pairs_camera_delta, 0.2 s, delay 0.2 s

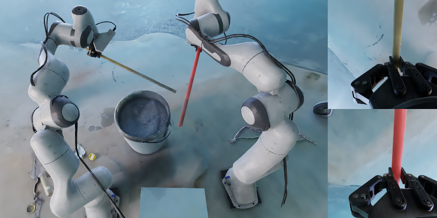R 189 -321 1156, 6 37 93, -96 -22 15, 22. L -382 -320 1271, -3 35 94, -45 83 -32, 16. Camera 1283, 0 -50 -86

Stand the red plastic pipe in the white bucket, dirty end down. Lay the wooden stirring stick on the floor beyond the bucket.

R: position x=-88 y=+17 z=-66 rotation rx=+13.4 ry=+9.6 rz=+10.1 grip=-22 | L: position x=+56 y=+53 z=+112 rotation rx=-3.7 ry=-4.7 rz=-8.0 grip=-16
